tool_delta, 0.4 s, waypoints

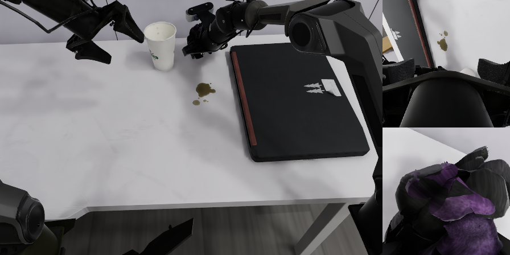R 17 569 735, -30 81 51, 87 0 50, 54. L -156 398 531, 62 77 15, -79 60 13, 100. Camera 593, -2 79 62, 100 2 0

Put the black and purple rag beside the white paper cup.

R498500501500500500460 L500500500
